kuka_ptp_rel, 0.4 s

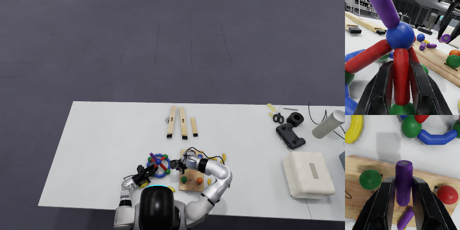R joints -89 -61 91 -20 44 46 46, 257 -92 89, 1 22 -98, 99 13 4, 16. L joints 5 10 0 5 -20 5 -58, 277 42 52, 56 -83 0, -78 -53 33, 17. Camera -103 -45 1184, 54 -1 -84, -1 -100 0

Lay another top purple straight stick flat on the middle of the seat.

R: PTP_REL {A1 0.77, A2 9.14, A3 0.73, A4 4.30, A5 3.75, A6 13.86, A7 -5.47}
R: GRIP(0.0)
L: GRIP(0.0)
